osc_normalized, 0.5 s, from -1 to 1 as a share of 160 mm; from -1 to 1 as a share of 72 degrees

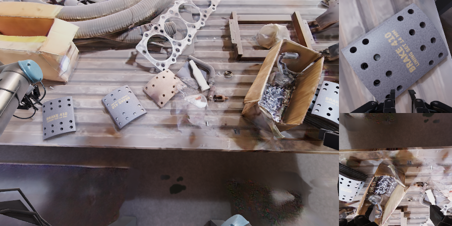R 372 -371 440, 50 -2 -87, 3 100 0, 88. L 582 660 80, -15 0 -99, -95 29 15, 24. Camera 251 -1 838, 38 4 -93, 4 -100 -2

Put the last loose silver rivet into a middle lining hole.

[0.000, 0.000, 0.000, 0.000, 0.000, 0.000, -1.00, -0.091, 0.298, -0.135, -0.373, 0.101, -0.115, 0.46]
